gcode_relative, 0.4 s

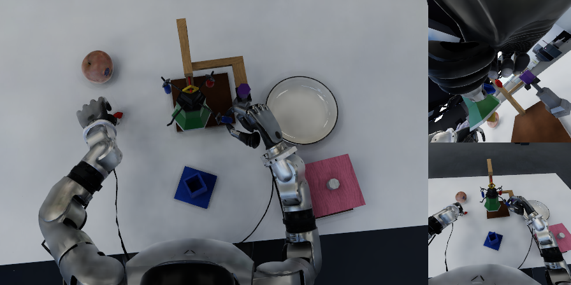R 329 -69 166, 22 89 -39, -86 -1 -51, 14, tips -10 -82 134, -10 -109 133, 0 -77 86, 15 -79 83, 27 -83 74. L 388 211 33, 19 -28 -94, 83 56 0, 26, tips 0 77 132, -2 117 132, 6 81 80, 21 84 75, 35 84 71. Camera 69 -38 956, 26 0 -97, -1 -100 0

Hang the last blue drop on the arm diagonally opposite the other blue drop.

T1 G91 G1 X-0.2 Y0.0 Z-1.2 A0.1 B0.1 C0.0 S28.9
T1 M100 (thumb) -1.2 3.6 1.4
T1 M100 (index) -1.1 -5.2 1.4
T2 G91 G1 X0.0 Y0.0 Z0.0 A0.0 B0.0 C0.0 S30.4
